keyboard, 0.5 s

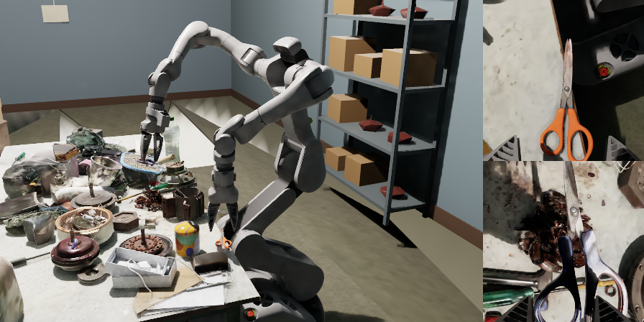R -396 677 1890, -15 96 -23, -75 -26 -60, 50. L -68 794 1485, -4 100 9, 99 3 10, 72. Base. Camera 859, 0 34 94, 100 0 0

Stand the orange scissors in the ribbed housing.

R> x41 L> d4 f4 s11 k5 e2 l2 z2
